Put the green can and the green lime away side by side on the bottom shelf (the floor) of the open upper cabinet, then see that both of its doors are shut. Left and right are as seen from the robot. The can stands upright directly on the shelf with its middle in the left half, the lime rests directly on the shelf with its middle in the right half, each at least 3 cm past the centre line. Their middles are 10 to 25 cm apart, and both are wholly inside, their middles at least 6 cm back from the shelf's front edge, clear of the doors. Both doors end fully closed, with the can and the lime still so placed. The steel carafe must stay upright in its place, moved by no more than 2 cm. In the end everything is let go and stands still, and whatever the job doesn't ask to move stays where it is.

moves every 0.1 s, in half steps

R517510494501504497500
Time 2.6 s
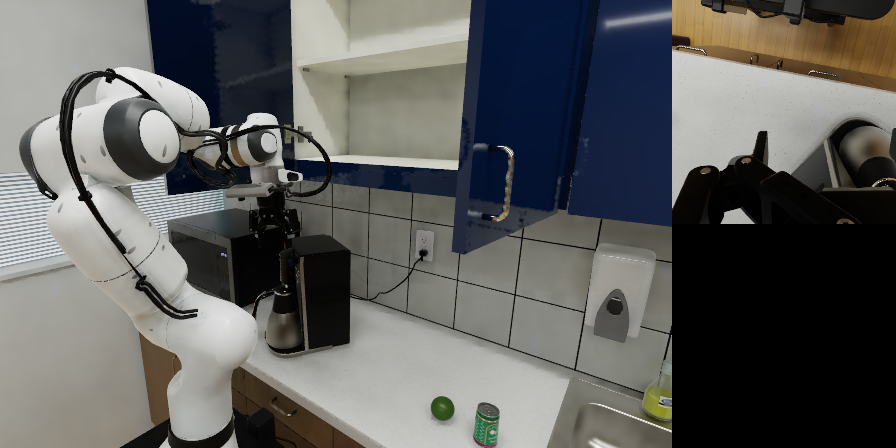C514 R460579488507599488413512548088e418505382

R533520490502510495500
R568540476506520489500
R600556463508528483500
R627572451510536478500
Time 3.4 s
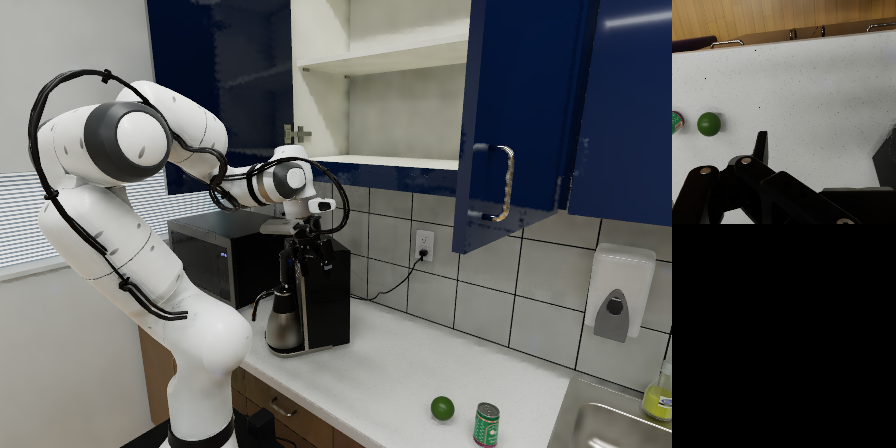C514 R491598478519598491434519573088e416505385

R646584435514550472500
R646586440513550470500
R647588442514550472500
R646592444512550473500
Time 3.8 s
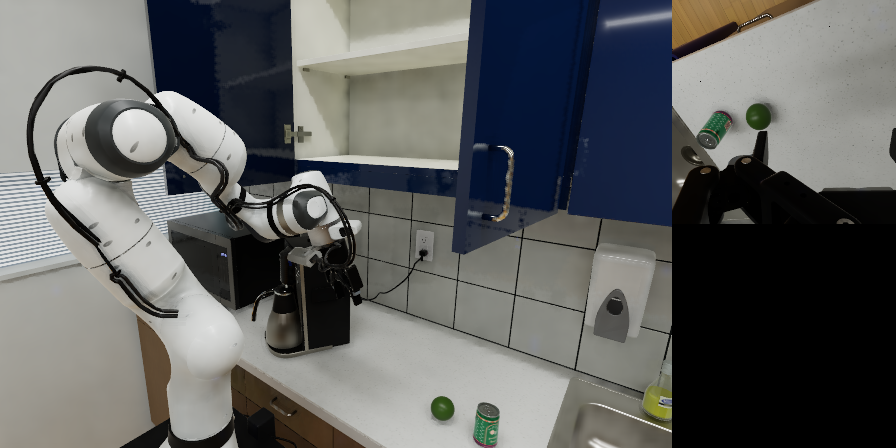C514 R512610469531595492458521588088e418504393

R645592447512550473500
R639590454511548475500
R633588459512546477500
R623582466513542481500
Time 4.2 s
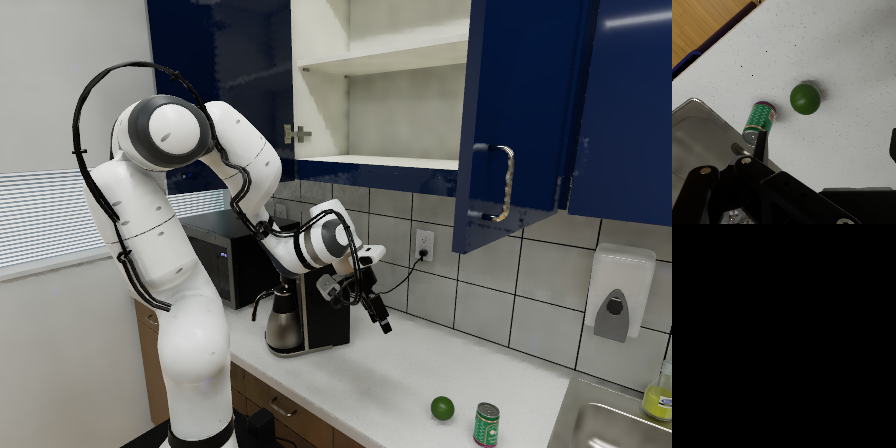C514 R532623459542590488483521596088e430502405

R618574475512538483500
R618568479512536483500
R620566483514536483500
R626570482516536482500
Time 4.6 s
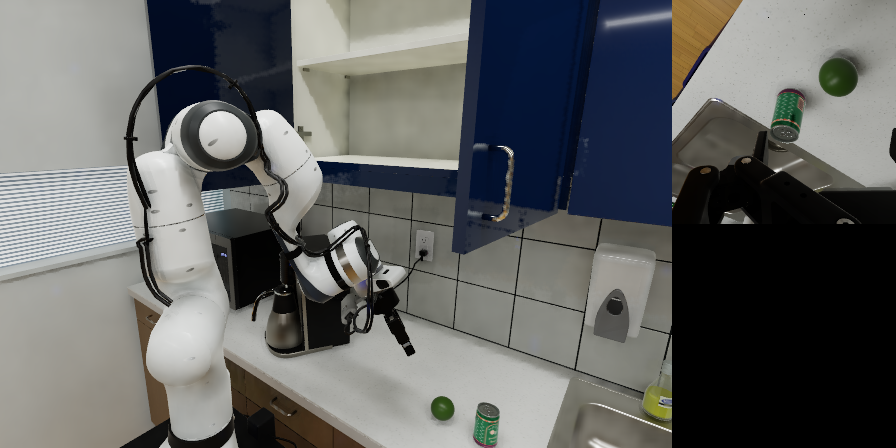C514 R547633453548586483503517598088e448503410

R632578477516538482500
R646586468515542480500
R658594461514544478500
R656594462512542477500
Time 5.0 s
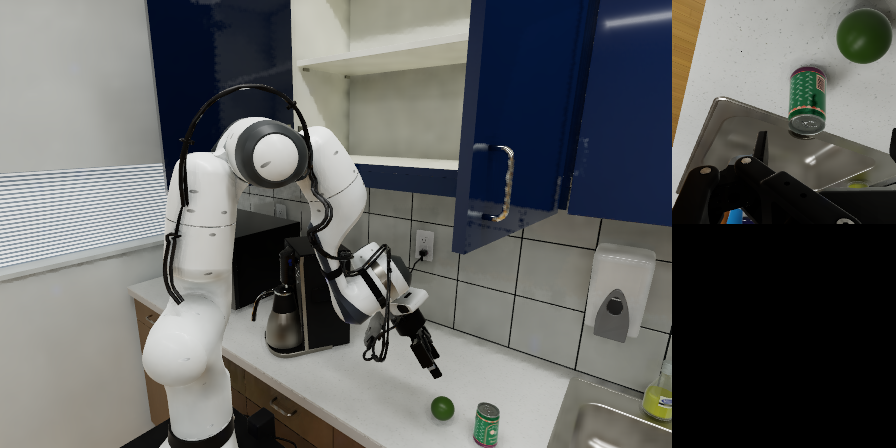C514 R565644447553582479524509597088e469509411

R651592464512540479500
R624576474510532482500
R603560484507526486500
R570536494504516489500
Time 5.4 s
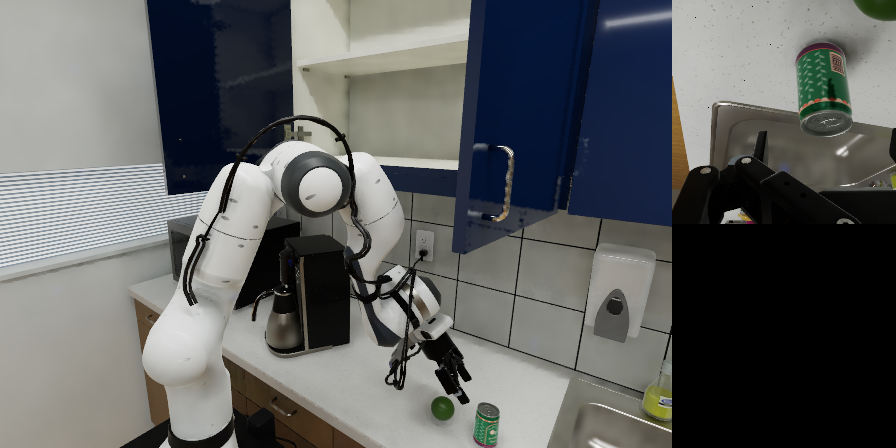C514 R581655441554580474540503592088e485519411

R545516502502508490500
R526502504501504493500
R518494501499502494500
R513492500498502495500
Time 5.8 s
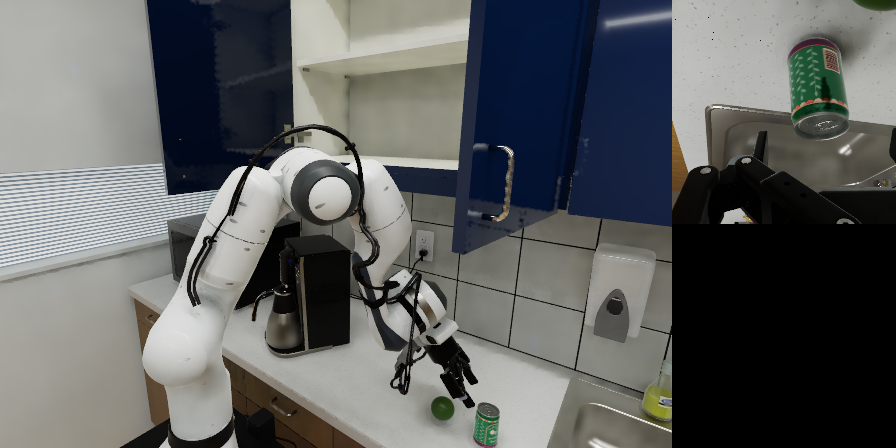C514 R583657442555580474542501591088e489521411

R513494499
R510496498
R506498499
hold
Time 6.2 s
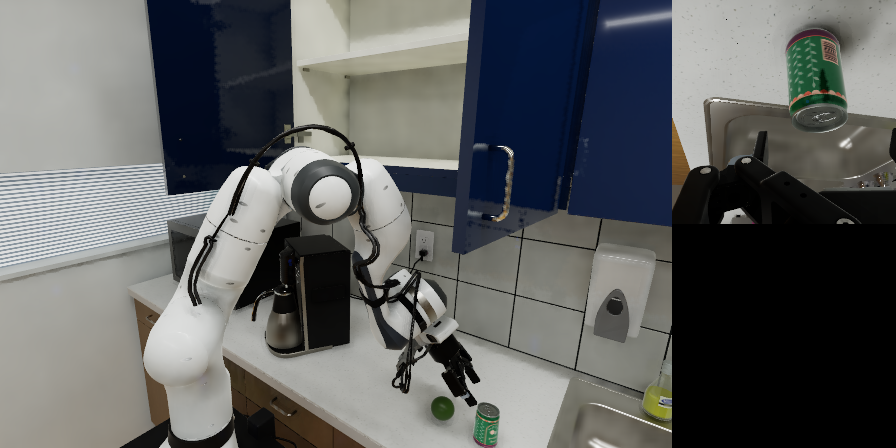C514 R585656442556578473543501590088e488521412

hold
hold
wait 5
R507516497
R515532493
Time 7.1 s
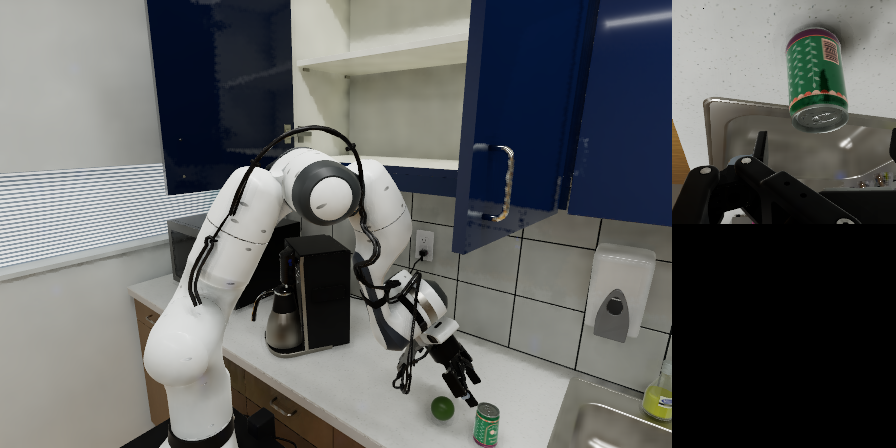C514 R585657442556578472543501590088e489522412

R522550490
R527562488
R532568488
R535570491
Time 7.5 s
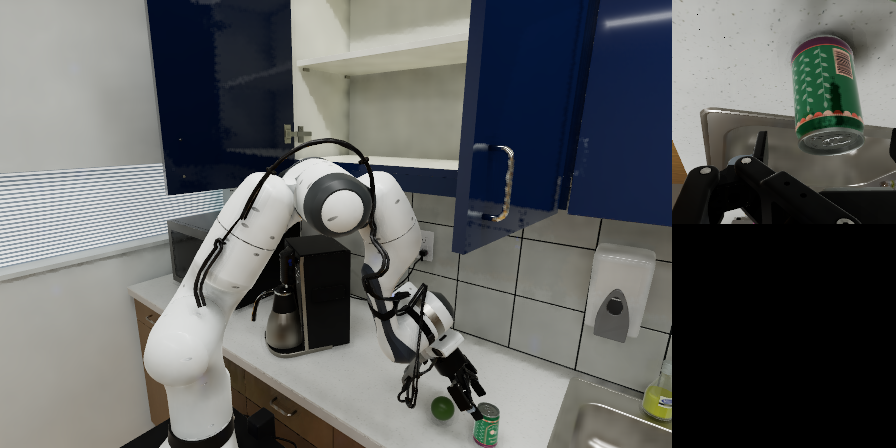C514 R589665439556578472543502590088e495527412

R534566493
R531562497
R522542501
R515524504
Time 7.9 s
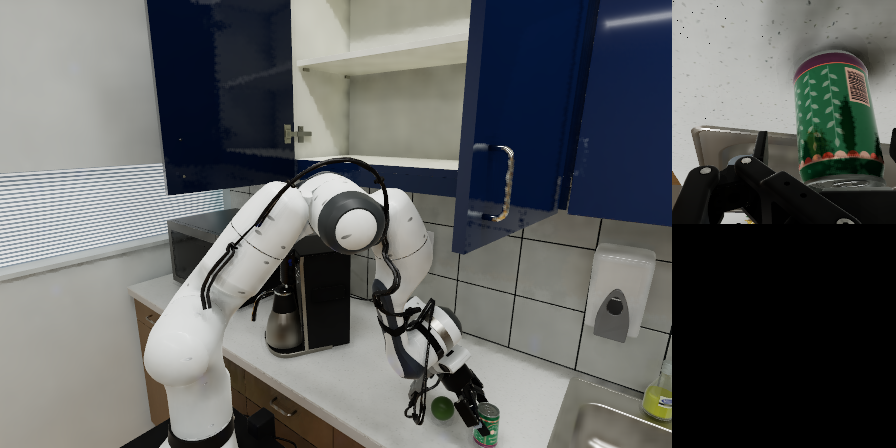C514 R592673437556578471543502590088e500533413

R510510507
R505500506
R501498506
R497500503
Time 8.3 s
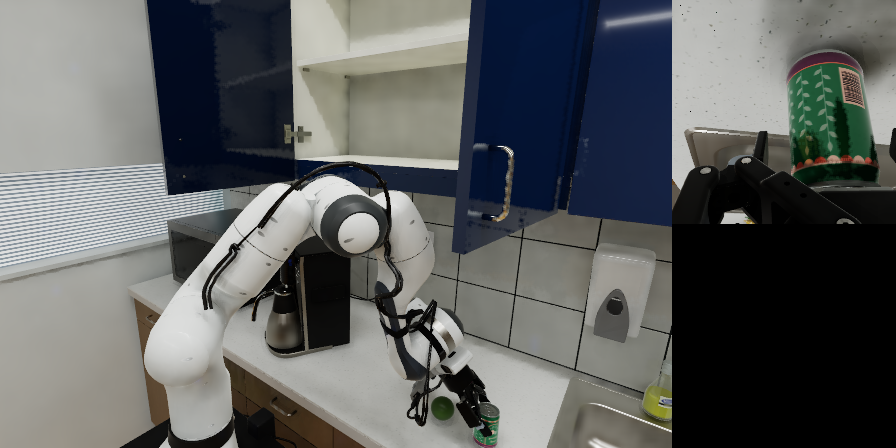C514 R594674438557577472543502590088e501535413

R496502502
R496502500
hold
hold
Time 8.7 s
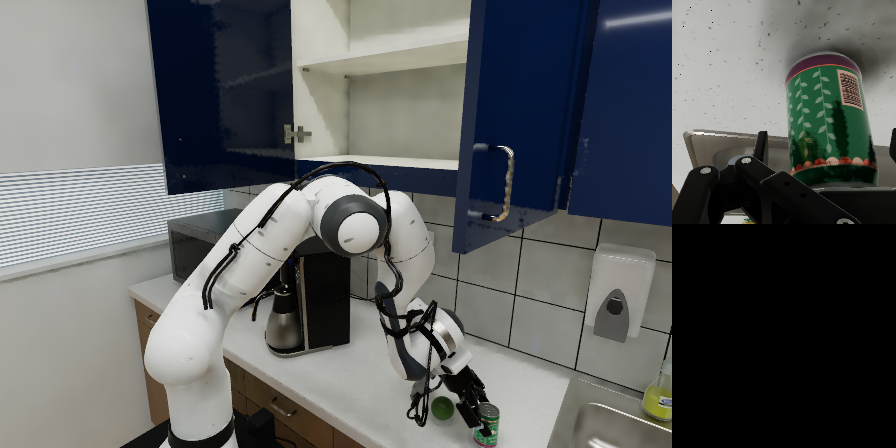C514 R593674438556578472543501590088e501535413

hold
hold
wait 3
R497500499500500500460
R497500499500500500460
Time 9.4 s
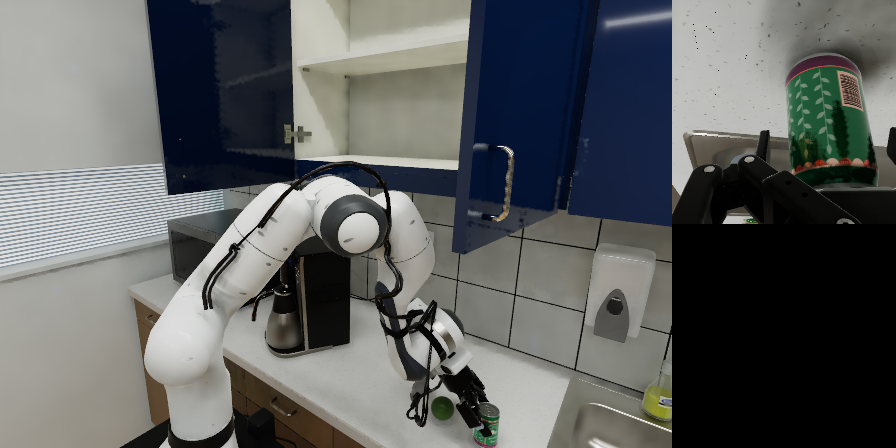C514 R593674438556578473543501590080e501535413

R497498499500500500460
R499498498500500500460
R499498498500500500460
R499498498500500500460
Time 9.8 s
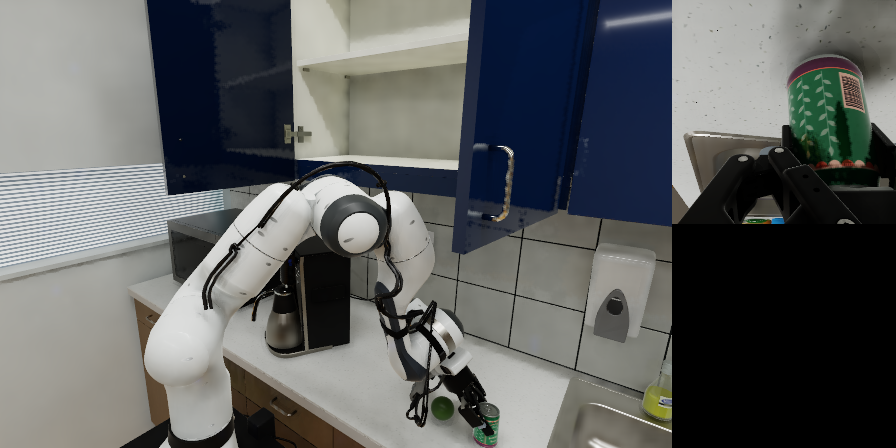C514 R593674438556578473543501590056e501535413

R499498498500500500460
R499498498500500500460
R499498498500500500460
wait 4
R499482498
R497466499
